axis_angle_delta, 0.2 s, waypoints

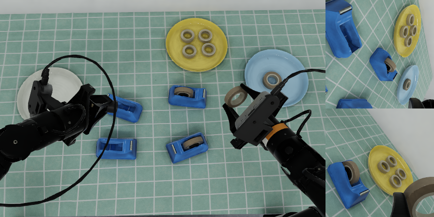R 265 -187 203, 83 39 -39, 56 -58 60, 51. L 253 103 213, 55 -56 -62, 48 -40 78, 25. Camera -1 0 858, 35 -3 -93, -3 -100 3

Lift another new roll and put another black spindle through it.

right position: -2.0 2.9 1.6; rotation: 0.69 -0.37 0.63 11.4; gripper: 4.4
left position: -1.0 -2.6 1.1; rotation: -0.69 0.72 -0.03 12.8; gripper: 2.1
